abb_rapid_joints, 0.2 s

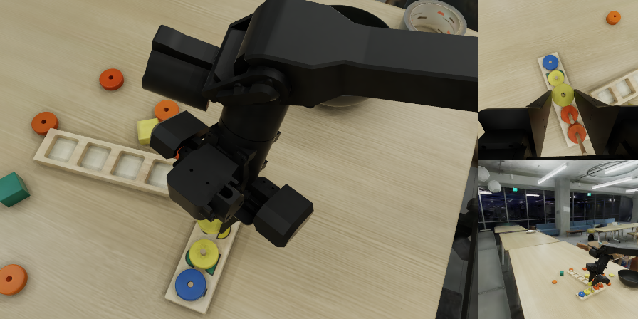R joints -12 135 126 -70 -24 -65, 503 -33 71, 26 37 -89, 82 -57 0, 33. Camera 456 129 549, 4 -44 -89, -100 -9 -1
MoveAbsJ [-11.8,134.7,125.5,-69.9,-24.4,-64.6], vmax, fine, tool0;
g_MoveTo 32.5;

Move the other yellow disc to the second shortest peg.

MoveAbsJ [-10.6,135.0,125.6,-69.2,-24.3,-64.1], vmax, fine, tool0;
g_MoveTo 26.5;
